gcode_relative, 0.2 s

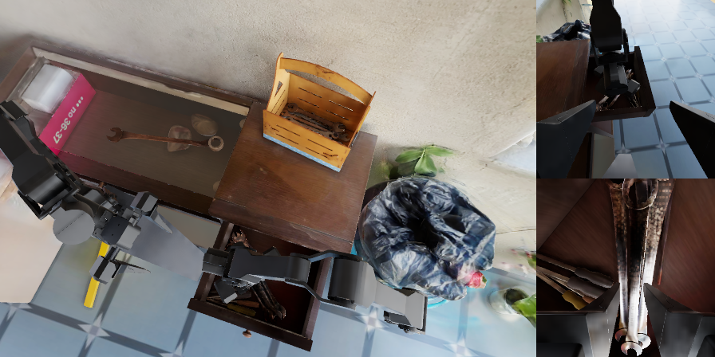R -29 -16 -96, 0 -3 -100, 75 -66 2, 26. L -58 174 177, -8 -76 -65, -99 11 -1, 86. Camera -97 -82 881, 35 11 -93, 31 -95 0

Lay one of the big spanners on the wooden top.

T1 G91 G1 X0.2 Y-0.4 Z-3.6 A0.0 B0.0 C0.0 S26.4
